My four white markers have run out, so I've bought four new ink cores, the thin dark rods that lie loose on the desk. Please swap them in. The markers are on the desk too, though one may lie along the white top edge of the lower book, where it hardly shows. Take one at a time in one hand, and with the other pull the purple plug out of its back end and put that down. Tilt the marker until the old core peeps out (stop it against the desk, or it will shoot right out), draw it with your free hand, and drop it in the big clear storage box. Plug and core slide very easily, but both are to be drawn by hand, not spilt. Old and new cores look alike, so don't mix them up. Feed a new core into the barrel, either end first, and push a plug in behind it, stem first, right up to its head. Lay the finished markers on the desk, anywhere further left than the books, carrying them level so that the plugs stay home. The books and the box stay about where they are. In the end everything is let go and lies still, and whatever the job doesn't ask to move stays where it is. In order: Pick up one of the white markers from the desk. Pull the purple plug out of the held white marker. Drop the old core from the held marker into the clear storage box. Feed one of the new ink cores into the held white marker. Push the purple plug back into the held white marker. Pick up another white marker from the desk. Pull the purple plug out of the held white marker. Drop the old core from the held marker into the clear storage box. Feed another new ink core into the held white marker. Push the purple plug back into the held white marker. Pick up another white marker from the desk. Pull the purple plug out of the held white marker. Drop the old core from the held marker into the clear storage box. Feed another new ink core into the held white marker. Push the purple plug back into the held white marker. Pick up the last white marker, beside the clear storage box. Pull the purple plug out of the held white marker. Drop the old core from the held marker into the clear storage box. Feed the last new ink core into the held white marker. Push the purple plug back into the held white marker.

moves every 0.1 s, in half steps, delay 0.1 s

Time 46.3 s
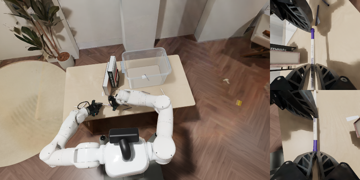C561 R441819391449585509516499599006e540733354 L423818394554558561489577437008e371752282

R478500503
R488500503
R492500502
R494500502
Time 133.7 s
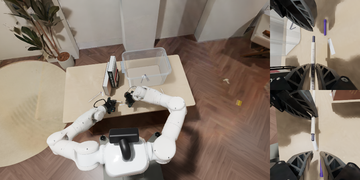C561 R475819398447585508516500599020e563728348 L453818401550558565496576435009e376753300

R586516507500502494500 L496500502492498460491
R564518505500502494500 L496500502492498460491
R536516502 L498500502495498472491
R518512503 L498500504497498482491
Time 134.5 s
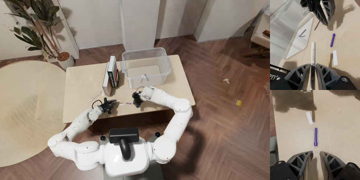C561 R491823399451587508517500599020e570726345 L453818401567542562521569431009e376756298

R504502500
R504502500
R504502500
hold
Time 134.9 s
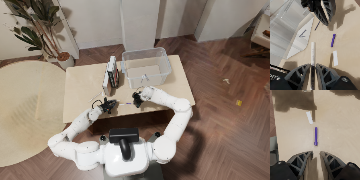C561 R491823399451587508517500599020e570727345 L454818401567541562521569431009e377756298

hold
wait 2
R494508504
R486516505500502500500
R472528503
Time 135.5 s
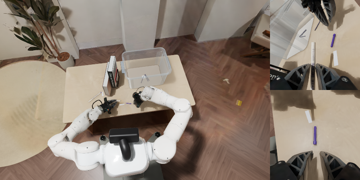C561 R490825399451587509518500598020e568728345 L454818401567541562521569431009e377756298

R464532504
R472532503
R482526503
R490518501
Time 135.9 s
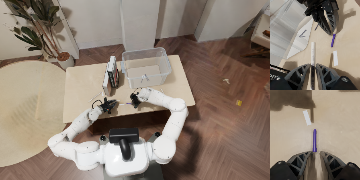C561 R486831400451587509518500598020e564731347 L454818401567541562521569431009e377756298

R492510500
R496504500
R496502500
R496500498500502500479
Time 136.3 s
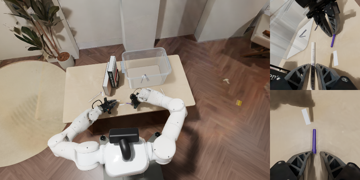C561 R486833400451587509518500598020e563732347 L454818401567541562521569431009e377756298

R496500498500502500479
R496500498500500500491
R498502498500500502494
R498500498500500502494
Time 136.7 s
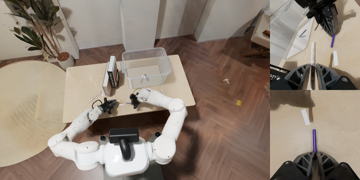C561 R485833400451587510519500598006e563732347 L454818401567541562521569431009e377756298

R500500498500500500494
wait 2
R500492500
R500482500
R496468500503500510494
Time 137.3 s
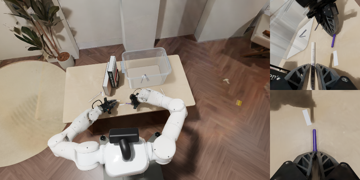C561 R485832399451587509519500598006e565732346 L454818401567541562521569431009e377756298

R492458498505500520494
R490468493506500534494 L500500500500500504491
R487478489508500546494 L500500500502500508491
R489492481506500546494 L500500500503500518491
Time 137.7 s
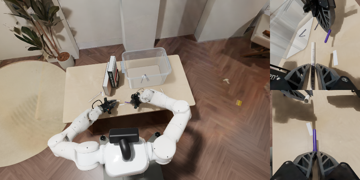C561 R483825399435575512518499598006e570733343 L454818401566542562520570431009e376756298

R487494483508500544494 L498502500505500526491
R478496493506500532494 L500500500506502532491
R476500497503502520494 L498500500506502538491
R472494503501500512494 L500498500506500534491
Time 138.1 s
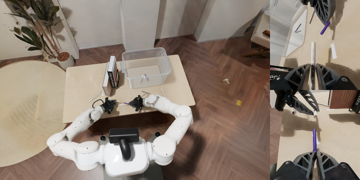C561 R480824396418555515517500598006e573740339 L453819401556553564505574433009e376754299

R478498503 L500498500506500530491
R488496505 L502500498505502522491
R494496504 L504496500503502512491
R496496504 L500498500502500506491
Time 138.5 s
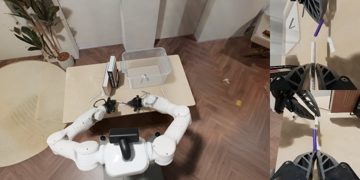C561 R477824396416552515517500599006e571742339 L452819401545560566490577436009e376753300

R496496504
R496496504
R498496502
hold
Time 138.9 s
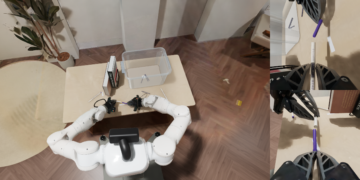C561 R476824396416552515517500598006e571742339 L452819401545561566490577437009e376753301

hold
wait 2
R498500502500502502494
R496500504498504504494
R494502502
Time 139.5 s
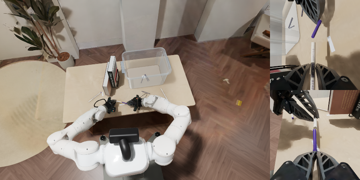C561 R476824396415551516519501598006e571742339 L452819401544561566489577437009e376753301

R492502502
R492500502
R494502502
R494502502
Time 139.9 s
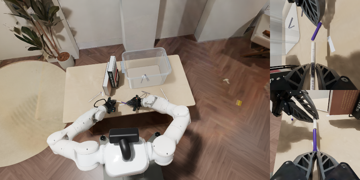C561 R474824397415550516519501598006e570743340 L452819401544561566489577437009e376753301

R494502502
R496502502
R496502502
R496504502
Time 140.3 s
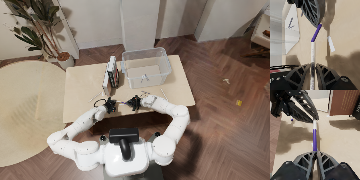C561 R473824397415550516519501598006e570743340 L452819401544561566489577437009e376753301

R496504500
R496504500
R496504500
R496502500500500496494
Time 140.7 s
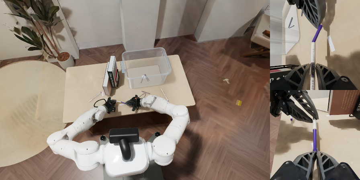C561 R473824397415550516519501598006e569743340 L452819401544561566489577437009e376753301

R498500500498502492494
R500494500499500484494
R502490500497500478494
R502486500497500472494
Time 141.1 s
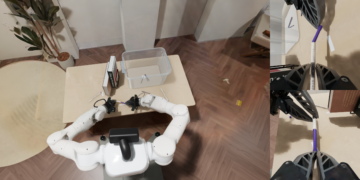C561 R473824397420558515520501598006e569740341 L452819401544561566489577437009e376753301

R502482500498500470494
R500482502497498472494
R496482504497498474494
R494484504497500476494
